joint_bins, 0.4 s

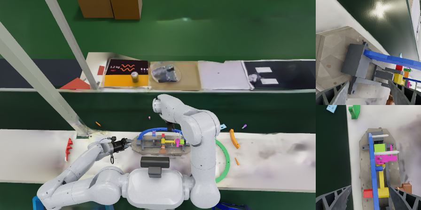R joints 58 -96 -64 -99 -87 -38 -49, 377 -87 285, 0 -24 -97, -100 9 -2, 42. L joints 123 -19 -86 -111 -129 32 0, 319 186 109, 42 -73 -55, 28 -47 84, 45. Camera -124 -32 1317, 53 4 -85, 3 -100 -2

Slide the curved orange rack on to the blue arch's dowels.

132 137 119 120 133 127 137 141 128 128 128 128 128 128 128 140
